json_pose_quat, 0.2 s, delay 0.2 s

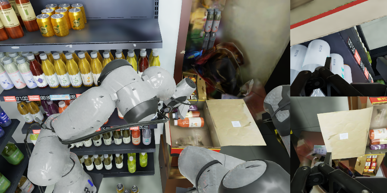R 289 -540 403, 47 2 -88, -4 100 0, 89. L 489 -48 128, 11 42 -90, -97 25 0, 79. Camera -314 -95 1022, 73 12 -68, 17 -99 0
{"right": {"position": [0.289, -0.540, 0.403], "rotation": [0.245, -0.020, 0.969, 0.006], "gripper": 0.089}, "left": {"position": [0.489, -0.048, 0.128], "rotation": [0.176, -0.599, 0.769, 0.138], "gripper": 0.079}}

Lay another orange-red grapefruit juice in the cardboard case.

{"right": {"position": [0.289, -0.540, 0.402]}, "left": {"position": [0.442, 0.094, 0.122], "rotation": [0.347, -0.497, 0.766, 0.215]}}
